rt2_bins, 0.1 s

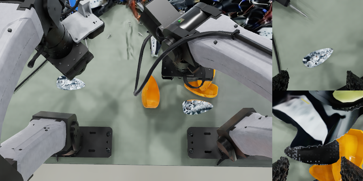R 163 -88 44, 8 -14 -99, -8 -99 14, 59. L 170 173 100, 0 1 -100, -66 -75 0, 66. Camera -36 2 704, 22 4 -97, 1 -100 -4

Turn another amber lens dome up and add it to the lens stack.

0 128 128 128 128 128 128 96 128 128 128 128 128 128 75
